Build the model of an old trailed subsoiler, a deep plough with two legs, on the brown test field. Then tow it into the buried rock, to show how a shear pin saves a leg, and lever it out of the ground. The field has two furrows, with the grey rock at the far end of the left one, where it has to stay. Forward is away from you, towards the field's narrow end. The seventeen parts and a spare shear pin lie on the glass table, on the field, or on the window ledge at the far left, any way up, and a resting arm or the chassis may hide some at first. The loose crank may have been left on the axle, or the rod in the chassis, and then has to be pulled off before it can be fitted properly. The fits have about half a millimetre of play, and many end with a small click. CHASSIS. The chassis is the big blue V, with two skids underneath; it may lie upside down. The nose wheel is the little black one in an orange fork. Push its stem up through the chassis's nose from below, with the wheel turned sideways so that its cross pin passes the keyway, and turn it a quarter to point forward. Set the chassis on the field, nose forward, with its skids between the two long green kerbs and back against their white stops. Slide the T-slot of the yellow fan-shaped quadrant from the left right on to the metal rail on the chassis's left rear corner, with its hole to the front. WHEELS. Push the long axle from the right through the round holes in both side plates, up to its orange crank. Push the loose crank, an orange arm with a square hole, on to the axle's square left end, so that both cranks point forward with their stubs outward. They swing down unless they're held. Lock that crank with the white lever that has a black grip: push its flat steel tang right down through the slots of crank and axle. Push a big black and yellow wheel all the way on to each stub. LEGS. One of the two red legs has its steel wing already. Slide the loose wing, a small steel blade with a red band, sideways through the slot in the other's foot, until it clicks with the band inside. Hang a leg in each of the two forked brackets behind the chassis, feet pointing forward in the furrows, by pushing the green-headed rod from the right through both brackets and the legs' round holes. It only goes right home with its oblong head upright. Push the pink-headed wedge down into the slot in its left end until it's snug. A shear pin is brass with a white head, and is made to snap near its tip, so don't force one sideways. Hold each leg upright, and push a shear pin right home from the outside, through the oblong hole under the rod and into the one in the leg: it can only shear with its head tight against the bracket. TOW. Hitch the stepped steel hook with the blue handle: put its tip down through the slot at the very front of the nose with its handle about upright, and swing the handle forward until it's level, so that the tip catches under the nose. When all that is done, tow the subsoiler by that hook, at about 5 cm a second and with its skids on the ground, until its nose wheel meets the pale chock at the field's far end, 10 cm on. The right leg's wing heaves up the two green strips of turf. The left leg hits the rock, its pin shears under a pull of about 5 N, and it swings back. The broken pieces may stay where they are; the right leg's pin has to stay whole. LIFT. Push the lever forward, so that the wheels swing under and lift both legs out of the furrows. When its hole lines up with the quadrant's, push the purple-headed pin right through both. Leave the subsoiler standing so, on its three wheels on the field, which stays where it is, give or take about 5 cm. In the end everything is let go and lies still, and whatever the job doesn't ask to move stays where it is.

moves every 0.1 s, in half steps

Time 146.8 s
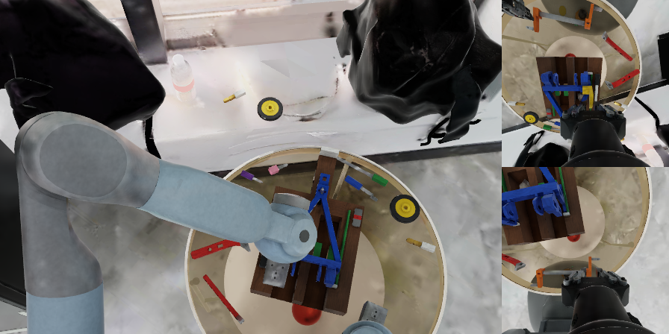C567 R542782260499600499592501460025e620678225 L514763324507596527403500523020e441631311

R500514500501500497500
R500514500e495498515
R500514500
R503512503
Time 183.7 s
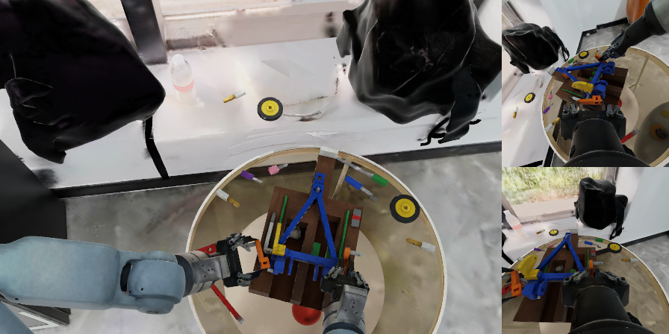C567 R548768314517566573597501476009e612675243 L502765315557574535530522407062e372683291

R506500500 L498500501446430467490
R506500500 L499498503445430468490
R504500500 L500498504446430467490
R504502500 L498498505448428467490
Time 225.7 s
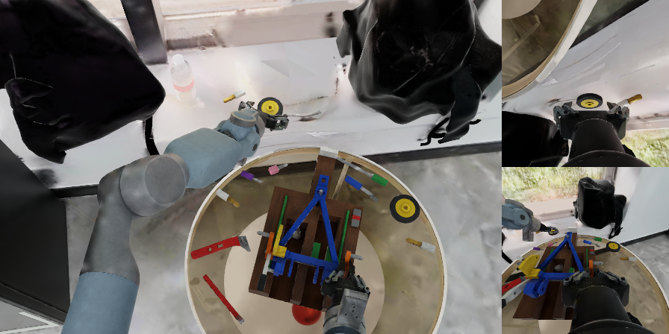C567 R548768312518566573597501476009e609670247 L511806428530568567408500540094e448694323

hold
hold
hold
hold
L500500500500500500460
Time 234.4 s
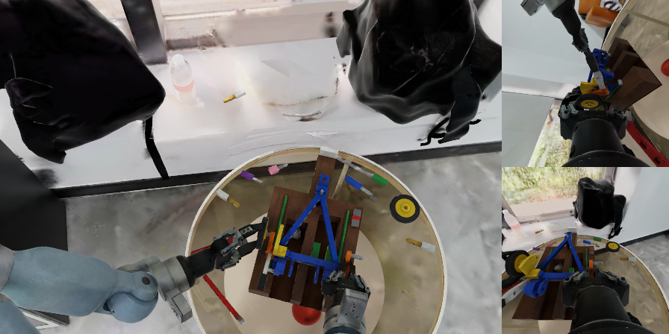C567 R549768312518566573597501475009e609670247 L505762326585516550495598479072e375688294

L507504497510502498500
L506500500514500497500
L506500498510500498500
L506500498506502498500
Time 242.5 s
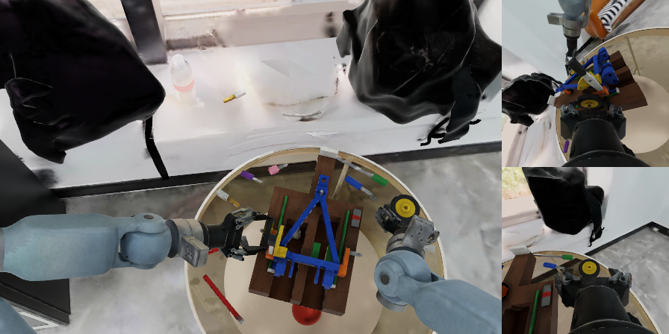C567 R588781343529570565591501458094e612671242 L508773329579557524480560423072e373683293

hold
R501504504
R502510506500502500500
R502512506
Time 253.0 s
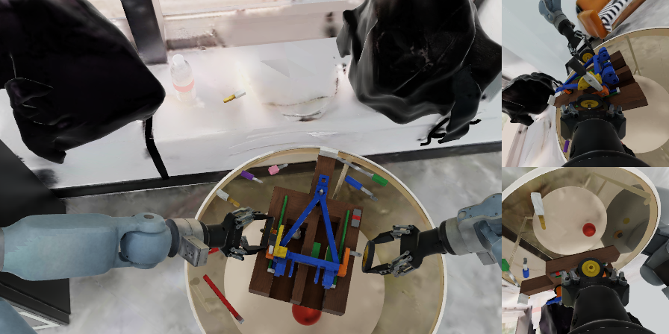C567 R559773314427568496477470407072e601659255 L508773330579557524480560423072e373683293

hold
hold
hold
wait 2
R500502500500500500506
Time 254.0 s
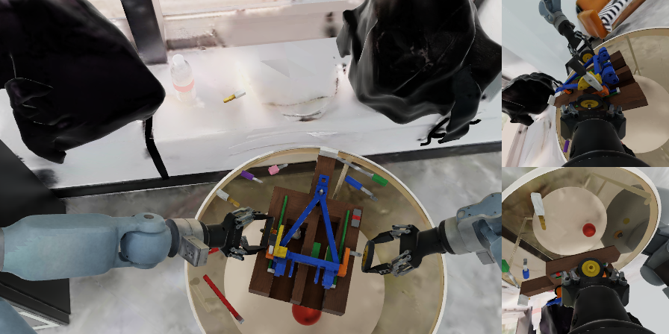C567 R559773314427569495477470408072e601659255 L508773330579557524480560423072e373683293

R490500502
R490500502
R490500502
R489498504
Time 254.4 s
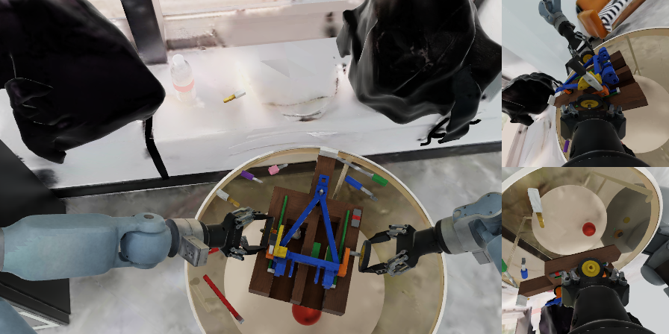C567 R557773315427569495477469408072e600659255 L508773330579557524480560423072e373683293

R489498504503500501500
R485500506518500497500
R483500507531500492500
R478494500534500493500
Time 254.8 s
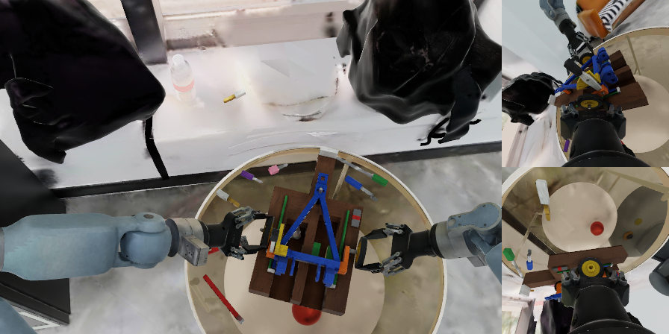C567 R555774317431572507476486404072e602654252 L508773330579557525481560423072e373683293

R477494496532500494500
R481496495518500497500
R479494495511498500500e518500476
R478494500513498501500e523506472
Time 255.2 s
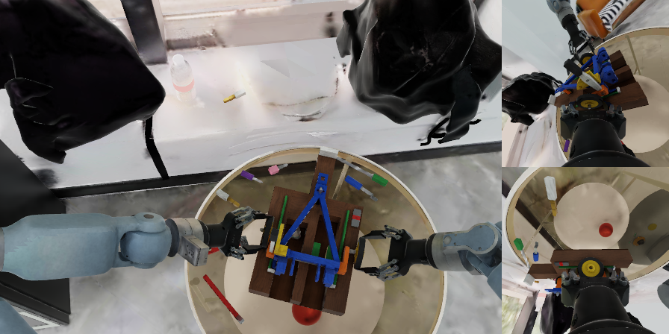C567 R555774317434573517475500403072e604650247 L508773330579557525481560423072e373683293

R478494500510500503500
R478494500507498502500
R477494501
R474494499e510512492
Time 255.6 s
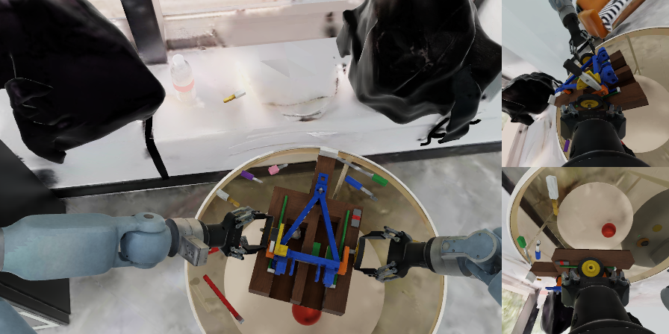C567 R554774317435573520475504403072e606650245 L508773330579557525481560423072e373683293

R472494500e512514491
R470494501500498506500
R468494502
R472494500
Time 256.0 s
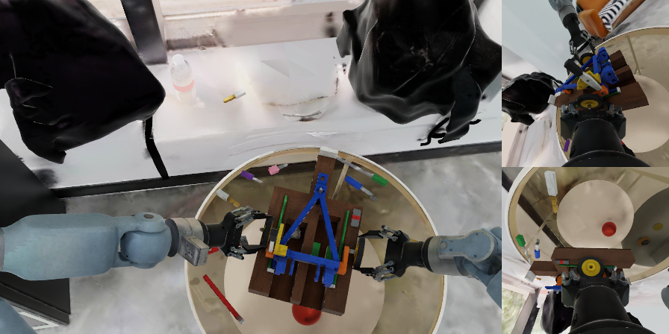C567 R553774317435573520475504403072e607651243 L508773330579557525481561423072e373683293

R475494501
R477494501
R476494499
R477494501
R478494500
R478494500e503506497
R478494500
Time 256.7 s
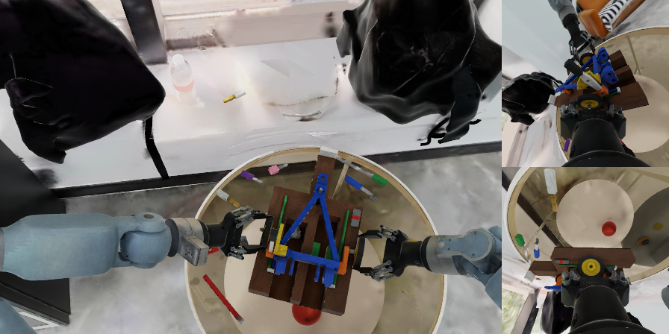C567 R552774317435573520475504403072e608652243 L508773330579557525481561423072e373683293

R478494500
R480494499
R480494499
R474494499491498506500
R466496500482498509500
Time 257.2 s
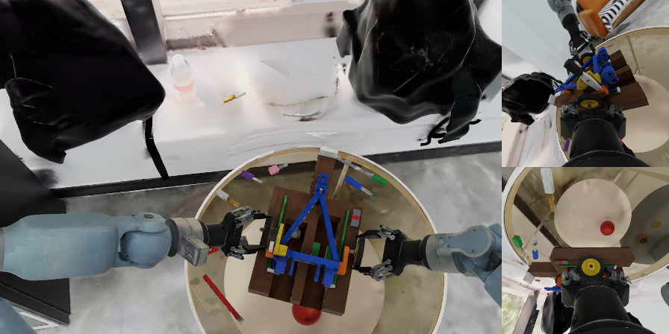C567 R551774317433573517474499403072e607652244 L508773330578557525481561423072e373683293

R469496503488496507500
R478498504505498502500 L503500497
R480498504516500498500 L503500497
R480498504514500499500 L502500495
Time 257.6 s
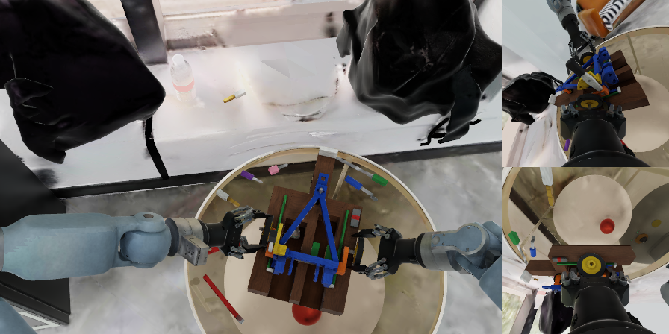C567 R549774318434573518475502403072e607652245 L508773331578557525481561423072e373683293

R479496502507500502500 L502498495
R477496502 L502498495
R475496501 L502500495
R475496501e504508499 L503500492
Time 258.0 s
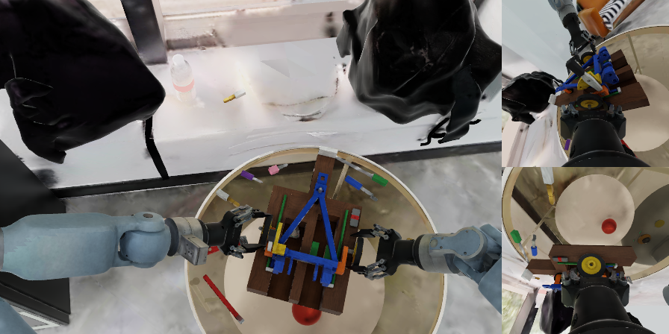C567 R549774318434573520475504403072e607652244 L508773331578557526481561423072e373683293

R473496502e504508499 L503500492
R469494503 L505498492
R469494503 L505498492
R471494503502498506500 L505498490
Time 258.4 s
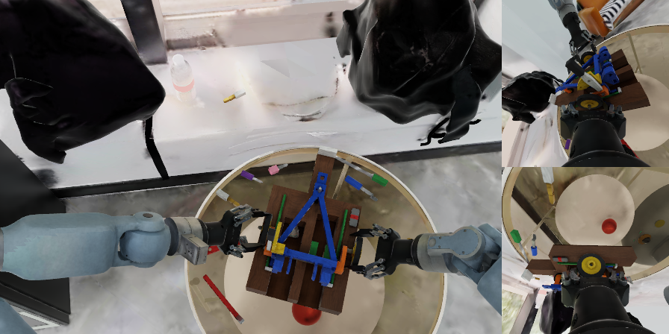C567 R548775318435573520475504403071e607653244 L507773331578557526481561423072e373683293

R471494503502498506500 L506498489
R473494502 L506498489
R473494502 L508498488
R473494502 L508498488
R473494502 L508498488
R473494502 L508498486
R473494502 L508498486
R474494499486498508500 L508498488
R476492499470498512500 L508498488
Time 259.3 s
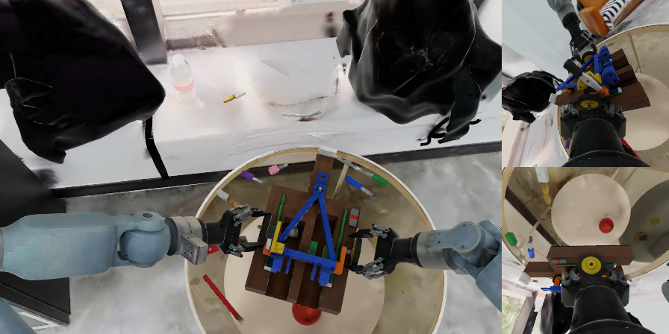C567 R548775317433573514474495404071e606654246 L507773332578557526481561423072e373683293

R478488504466496513500 L508498486
R481488505466498513500 L508498486
R483490507476498509500 L508498486
R488494509488498507500 L508498486
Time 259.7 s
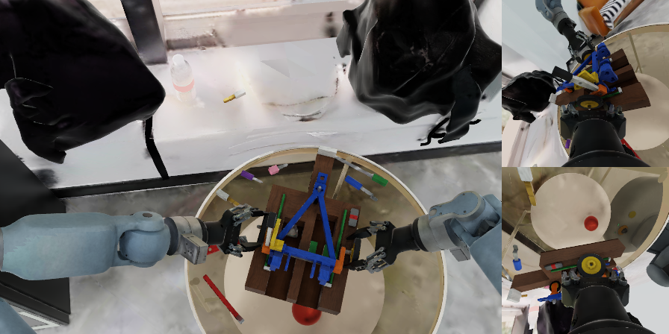C567 R547773317429570497477472407071e602659254 L507773332578557526481561423072e373683293

R490494508 L508498486
R488496509 L508498486
R488496507 L508498486
R488496507 L508498486
R488496507 L508498486
R490496506 L508498486
R490496506 L508498486
R488496507 L508498486
R490496506513502499500 L508498486
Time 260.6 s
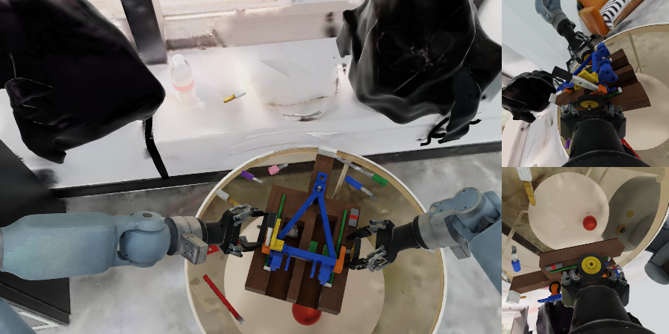C567 R547773317428570497477472407071e602659254 L507773332578557526481561423072e373683293

R491496506524502495500 L506498489
R491496504530500495500 L505498492
R493496503530500495500 L505500492
R494496500528500495500 L504498494
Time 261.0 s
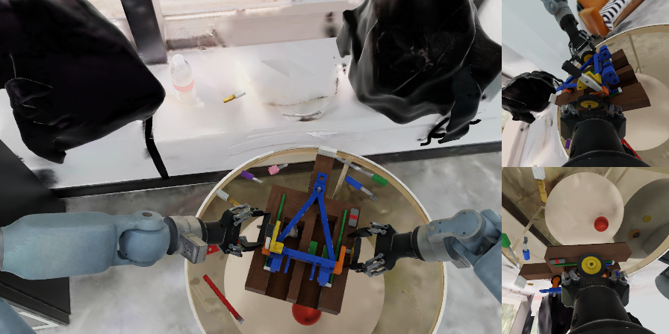C567 R547774317432573512476493403071e605654248 L507773332578557526481561423072e373683293

R494494500526500496500 L502498495
R496492500518500497500 L501494497
R499490496512500497500 L501492497
R499488496506500500500 L502488499
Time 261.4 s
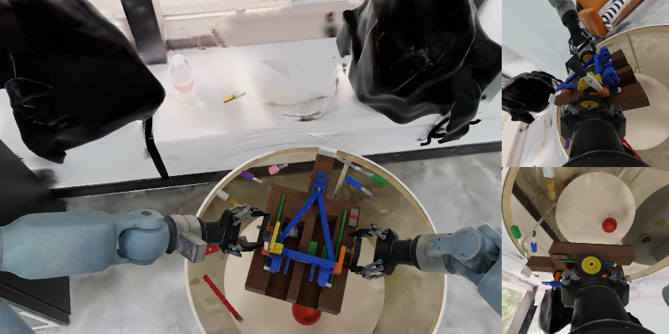C567 R547773317434573520476505403071e607651243 L507773332578557525480560423072e373682292

R497488499 L504484499
R498494501 L504486499
L504490499
L504494499
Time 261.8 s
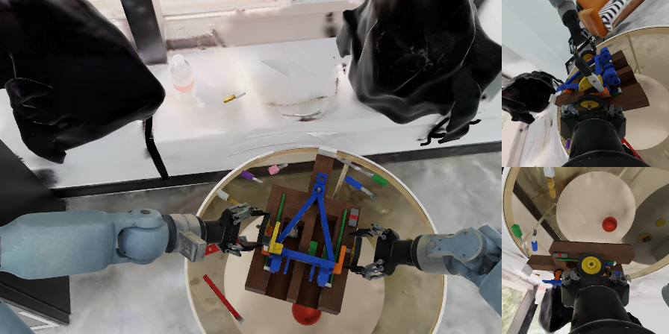C567 R547772317434572521476506403071e608651243 L507772332578557525480560423072e372682292

L504494499
L504494499
L504494499
L504494499
L504494499
L504496499
L502496499
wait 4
R500498500500500500516
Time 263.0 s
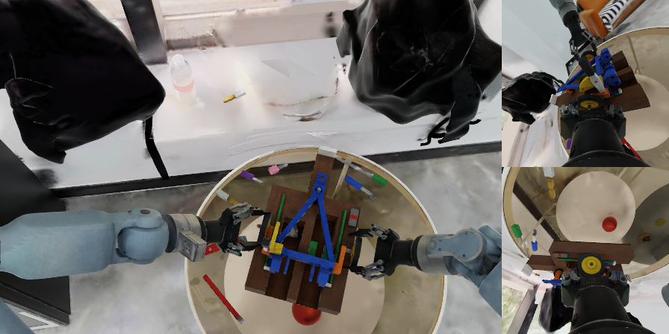C567 R547772317434572521476506403073e608650242 L507771332578557525480560423072e372682292

R500498500500500500516
R500500500500500500512
hold
hold
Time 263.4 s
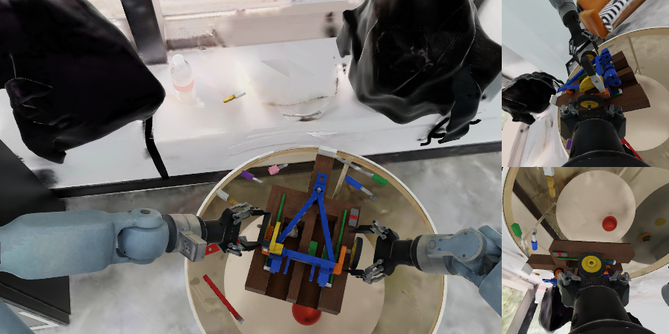C567 R547771317434572521476506403086e608650242 L507771332578557525480560423072e372682292

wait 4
R510500498
R516498496
R517498495
R509498496
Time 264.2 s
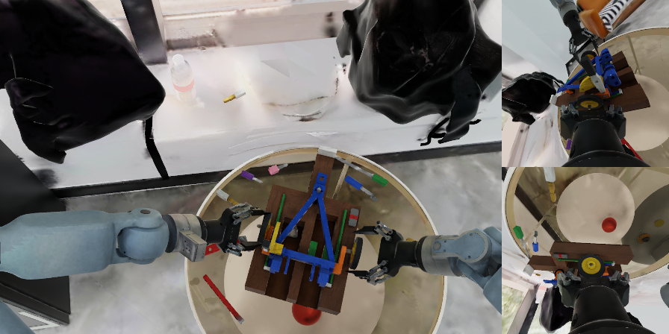C567 R549771317434572521476506403086e608650241 L507771332578557525480560423072e372682292

R510498498
R512498497
R514498497
R514498497
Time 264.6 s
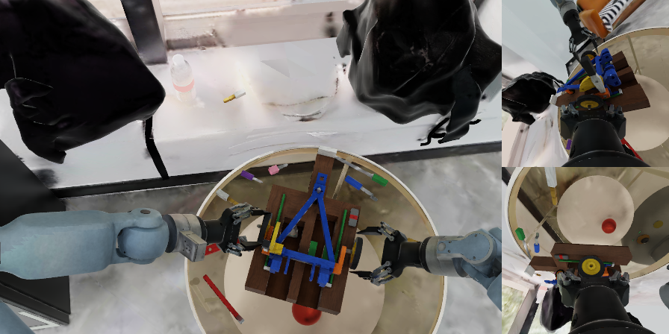C567 R551771316434572521476506403086e609650240 L507771332578557525480560423072e372682292

R509498496
R506500498
Re506506493
Re506506493
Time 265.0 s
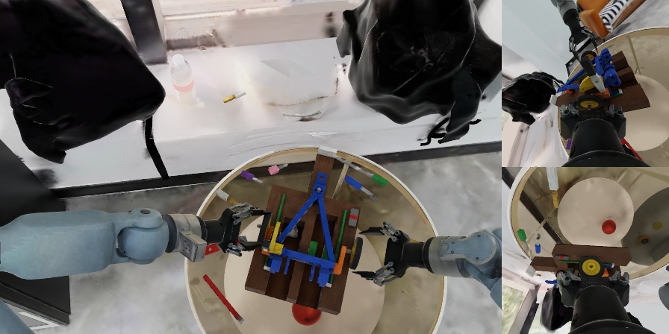C567 R552771316434572521476506403086e610651239 L507771332578557525480560423072e372682292

hold
hold
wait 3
R502502499500500500495
R503502497500500500495
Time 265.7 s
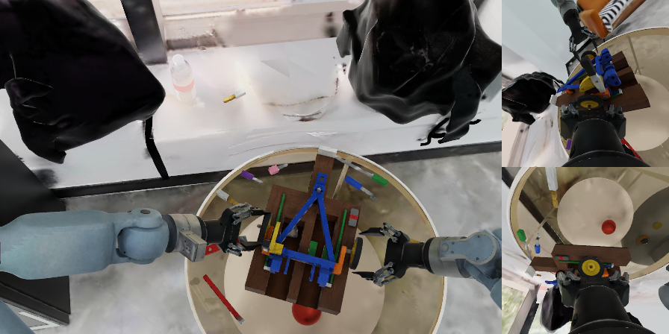C567 R552771316434572521476506403084e610651239 L507771332578557525480560423072e372682292

R501502497500500500493
R499500498500500500493
R500500500500500500493
R500500500500500500493
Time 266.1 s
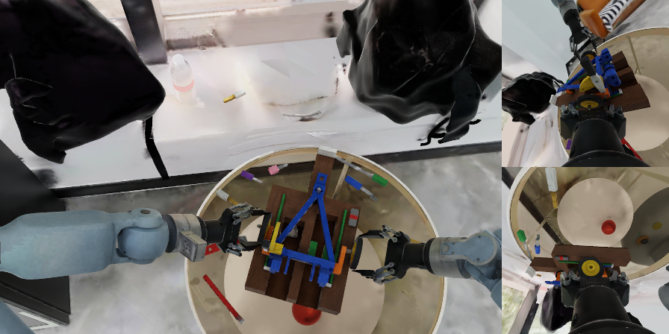C567 R552771316434572521476506403075e610651239 L507771332578557525480560423072e372682292

R500500500500500500493
R500500500500500500493
R500500500500500500493
R500500500500500500495
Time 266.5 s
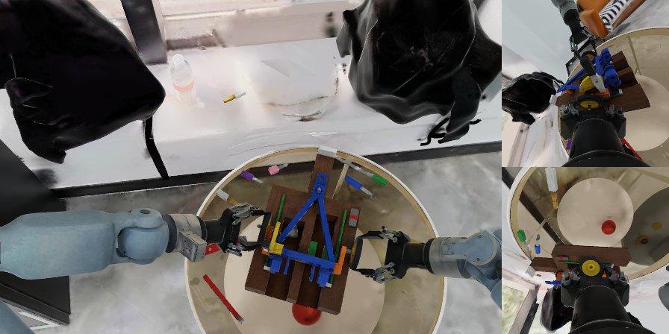C567 R552771316434572521476506403072e610651239 L507771332578557524480560423072e372682292

R497500499496500501495
R496500500493500503506
R494502500492500501500
R493500503492500501500
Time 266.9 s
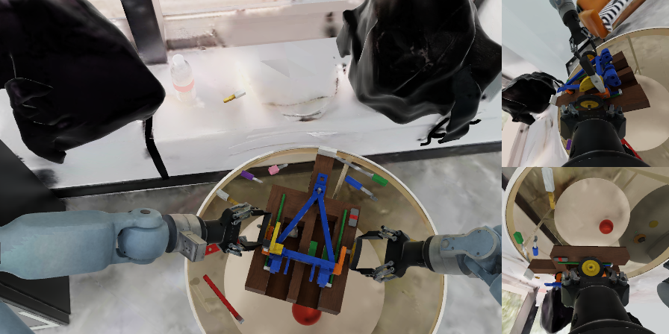C567 R552771316433572518475501403072e609652241 L507771331579557524480560423072e372682292

R491498504491498504500
R491500504491498504500
R491500506490500502500
R491500504490500502500
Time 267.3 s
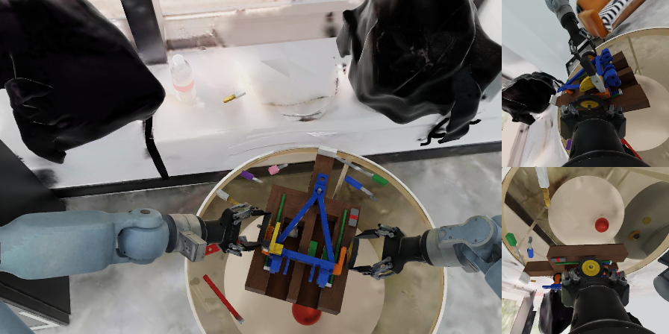C567 R550771316432572512476493403072e607653244 L507771331579557524480560423072e372682292

R491500504491500504500
R493500503491500504500
R493500503
R493500505
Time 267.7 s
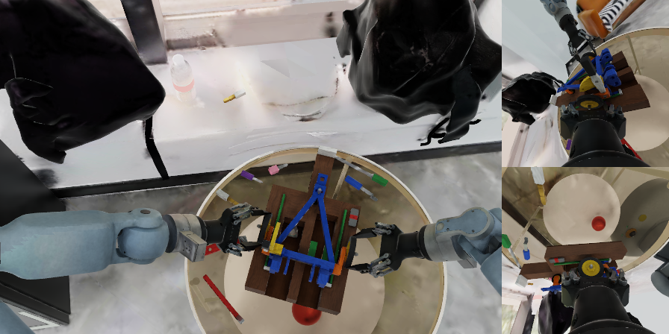C567 R549771316431572508476488404072e606654247 L507771331579557524480560423072e372682292

R493500503
R491500504
R493498503
R493498503
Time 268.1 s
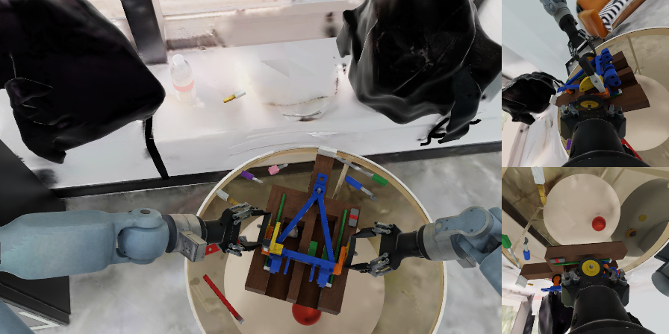C567 R549771317431572508476488404072e606654247 L507771331578557524480560423072e372682292

R493498503
R492498501
R492498501
R492498501
R492498501
R492498501
R490498502 L502500499
R488498503 L504500499
R488498503
R489496500
R493498498 L502502499
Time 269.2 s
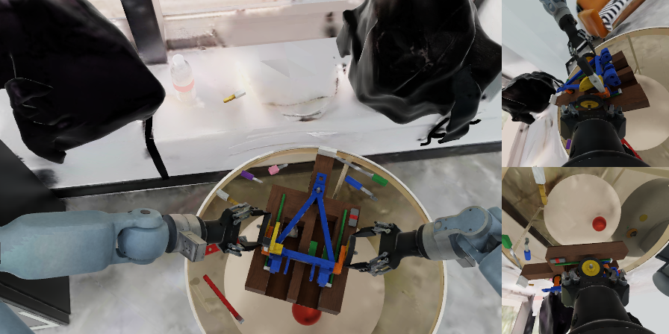C567 R549771317431572508475488404072e606654247 L507771332578557525480560423072e372682292

R497502497 L499504498
R499506496 L499506498
R499510496 L499510498
R499508496 L499508498
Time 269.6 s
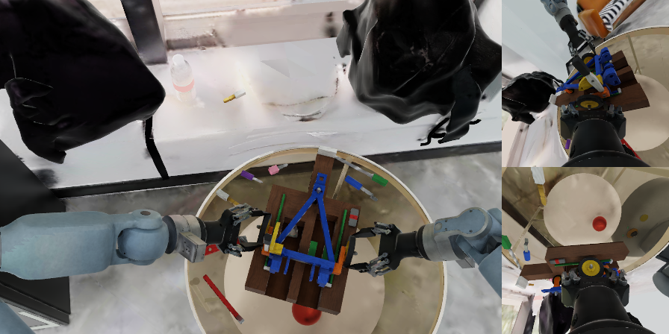C567 R549772317431572509476488404072e606655247 L507772331578557525481560422072e372682292

R499504496 L499504498
hold
hold
hold
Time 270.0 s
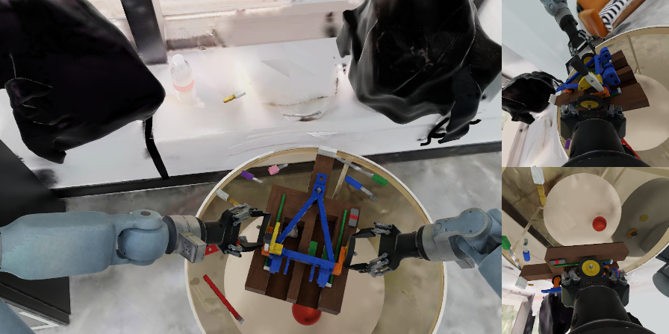C567 R549772317431572509476488404072e606655247 L507772331578557525481560423072e373682292

R500500500500500500524 L499502498500502500522
R501500502500500500524 L500502500500500500522
R503500503500500500518 L497504503500498500517
R506500504500500500505 L496504501500500500505
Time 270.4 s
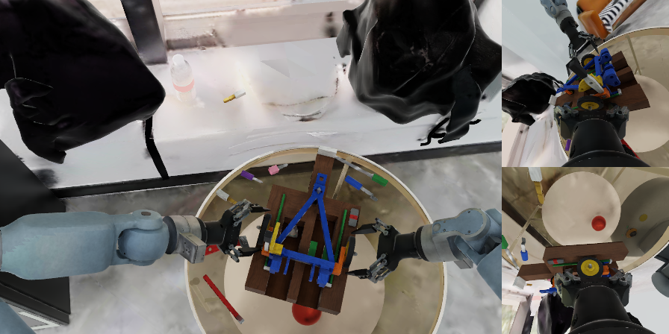C567 R548773316430571508477487404095e606655248 L508772331579556524481561423093e373682292

R506498504 L496504501
R506498504 L495506504
R506498504 L495504504
R506498504 L494504502
R504498505 L494504502
R504498505 L495504504
R503500503 L497504503
R505500502 L494504502
R505500502 L494504502
R503500503 L495504504
R503500503 L495504504
L494504502
L494504502
L495504504
L495504504
L494504502
L494504502
L495504504
L495504504
L494504502
L494504502
L494504502
L495504504
R525466497 L468476495
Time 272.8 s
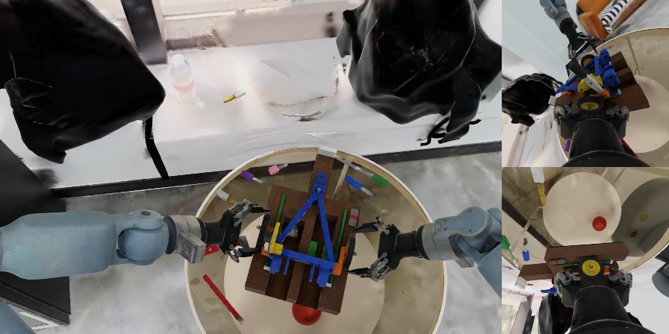C567 R549772316430571507477487404095e606655247 L507771330579556524480560423094e372682291

R547434494 L441448487
R537450503 L461458494
R511486502 L491484499
R499502496
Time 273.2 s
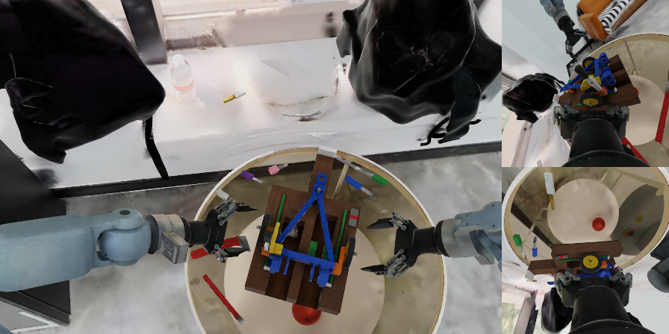C567 R555764317430571508476488404095e608651243 L500766329579556524480561423094e366679283

R499502496
hold
hold
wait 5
R515482483501504497460 L479490506
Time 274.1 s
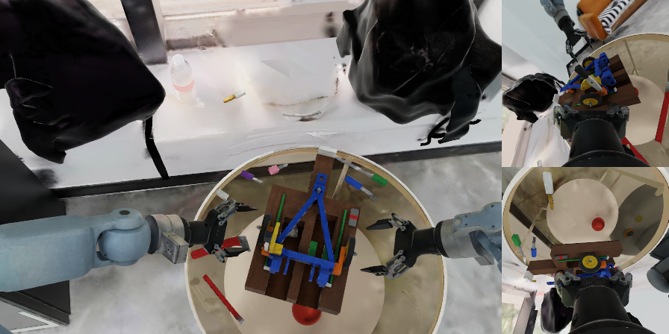C567 R555764316431571508476488404090e608650242 L499766329579556524480560423094e365679282

R530462467501508497460 L460480513
R536448460501508497460 L450474522
R533450459501508497463 L450472522
R533450459501508497474 L449474524
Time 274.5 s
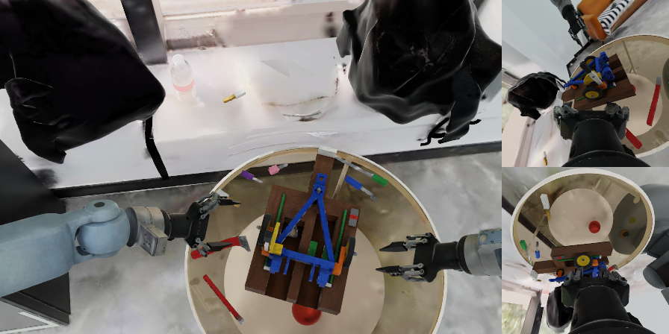C567 R562755308433573513469489405037e612643228 L490761331579557523480560423094e360677273

R533450459500508496486 L449474524
R503456454500514494500 L444472526
R475464447502520493500 L437470527
R466474451502512495500 L451474523
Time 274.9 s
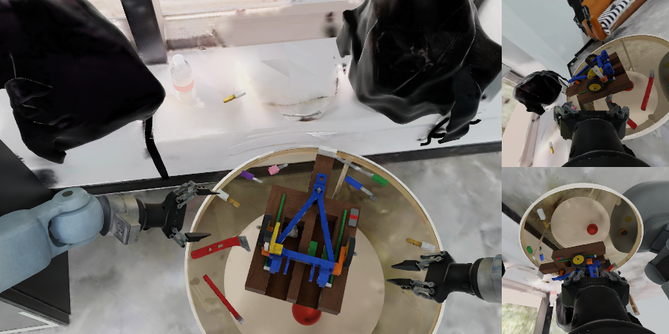C567 R563748299439576521458491410029e614636212 L479755335579557523480560423094e357676263

R449490464501510497500 L476488516
R436504473500514496500 L497496508
R426510469500514496500
R424508470500512496500
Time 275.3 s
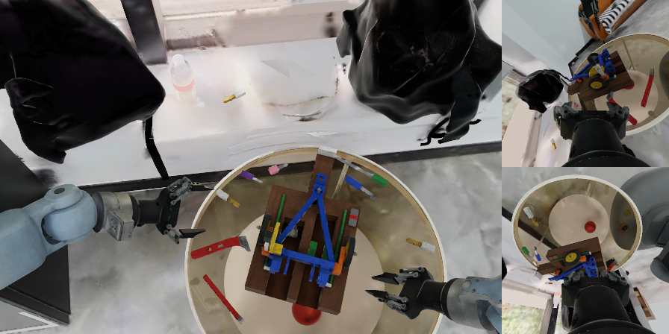C567 R552749294445578529448494415029e613634205 L477754336579556524480561423094e356676262

R424508470500512496500
R424508472500512496500
R424510472500512496500
R424512472500512496500
